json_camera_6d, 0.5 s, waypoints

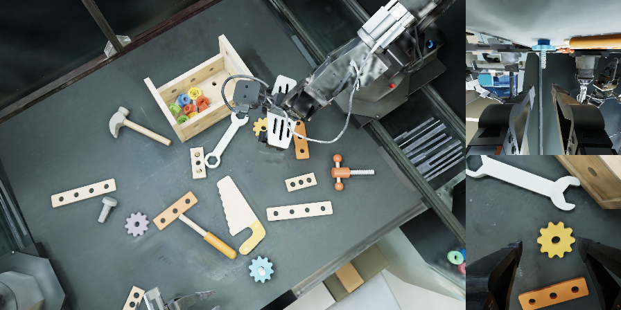R 70 -69 695, -36 17 92, 19 -95 25, 60. L -40 287 583, 88 -39 26, -45 -87 22, 22. Camera 713, -1 -23 -97
{"right": {"position": [0.070, -0.069, 0.695], "rotation": [-0.915, -0.263, -0.305, 0.189, -0.949, 0.253], "gripper": 0.060}, "left": {"position": [-0.040, 0.287, 0.583], "rotation": [-0.142, 0.308, 0.941, -0.445, -0.869, 0.218], "gripper": 0.022}}

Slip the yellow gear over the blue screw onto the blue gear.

{"right": {"position": [0.076, -0.077, 0.711], "rotation": [-0.920, -0.270, -0.284, 0.210, -0.952, 0.225], "gripper": 0.061}, "left": {"position": [-0.040, 0.287, 0.583], "rotation": [-0.142, 0.309, 0.941, -0.445, -0.868, 0.218], "gripper": 0.023}}
